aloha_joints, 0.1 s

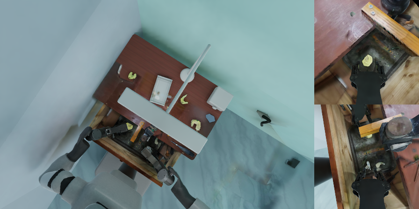R joints 71 55 -110 -130 62 42 -6, 233 -47 -20, 10 48 -87, 98 -22 0, 31. L joints 35 23 -1 -124 16 41 -46, 273 176 -82, 41 -41 -82, -71 -70 -1, 62. Camera 450 41 1199, 5 3 -100, 54 -84 0
[0.614, 0.408, -0.024, -2.171, 0.274, 0.712, -0.809, 0.86, 1.236, 0.960, -1.922, -2.264, 1.077, 0.736, -0.103, 0.43]

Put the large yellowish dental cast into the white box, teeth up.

[0.614, 0.408, -0.024, -2.171, 0.274, 0.712, -0.809, 0.85, 1.249, 1.028, -1.801, -2.341, 1.290, 0.804, -0.254, 0.41]
